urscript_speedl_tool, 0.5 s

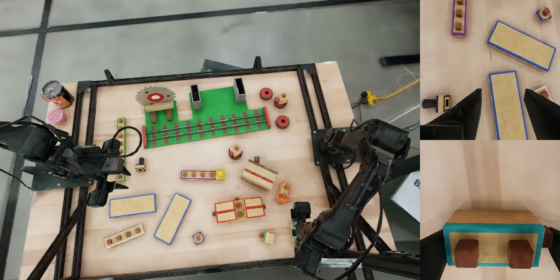R 269 870 5, 0 100 0, -2 0 -100, 74. L -256 701 147, 50 85 -15, -3 -15 -99, 36. Camera 890, -2 93 36, 100 2 0

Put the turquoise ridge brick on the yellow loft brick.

speedl(in_tool([-0.054, 0.001, -0.105, -0.02, 0.02, 0.77]), a=5) # right
rq_move(147) # right
speedl(in_tool([0.000, 0.000, 0.000, 0.00, 0.00, 0.00]), a=5) # left
rq_move(141) # left
